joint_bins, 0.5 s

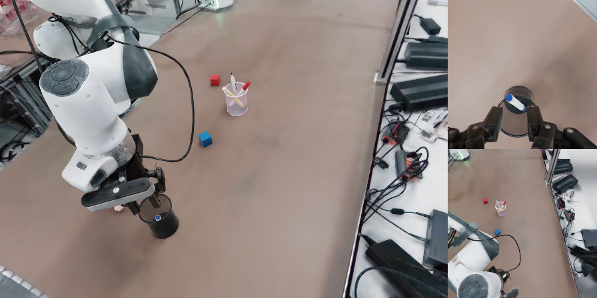R joints -24 25 -16 -98 8 122 7, 523 -407 176, 1 1 -100, -76 -65 -1, 30. Camera 902 -625 751, -36 57 -74, 90 43 -11

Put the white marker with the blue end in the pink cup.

127 132 133 126 124 134 80 119
